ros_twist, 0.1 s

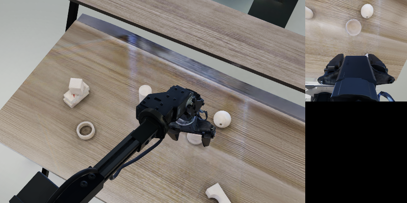R 283 -73 146, 9 -19 -98, 21 -96 20, 56. Camera -2 -134 810, 42 22 -88, 46 -89 0

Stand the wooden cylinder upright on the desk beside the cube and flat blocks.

twist: {linear: {x: 0.065, y: 0.118, z: 0.017}, angular: {x: 0.10, y: 0.06, z: 0.17}}
gripper: {position: 0.056}
